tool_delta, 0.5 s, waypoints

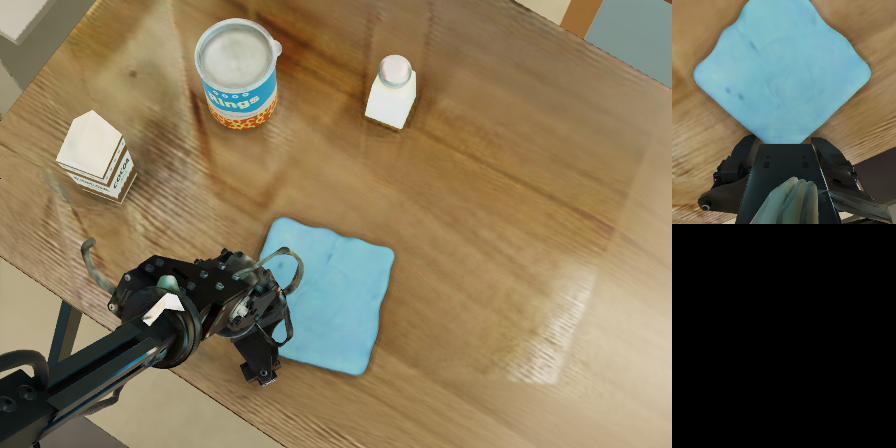R -74 752 140, 2 100 2, 46 1 -89, 51. Camera 765, 0 96 29, 100 0 0

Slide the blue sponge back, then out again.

R569508506498498492500
